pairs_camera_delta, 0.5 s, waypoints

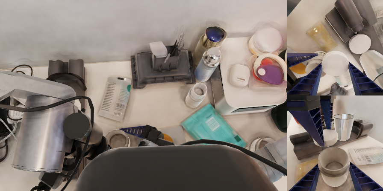R -67 120 686, -90 -24 36, 35 -90 26, 62. L -127 107 648, 1 27 96, -84 -52 15, 59. Camera 741, 0 -27 -96

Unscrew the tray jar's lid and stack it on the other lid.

R: position x=+30 y=-16 z=-3 rotation rx=+0.5 ry=+1.3 rz=+7.3 grip=-16 | L: position x=-32 y=-7 z=+22 rotation rx=-0.5 ry=-4.5 rz=-13.6 grip=-14
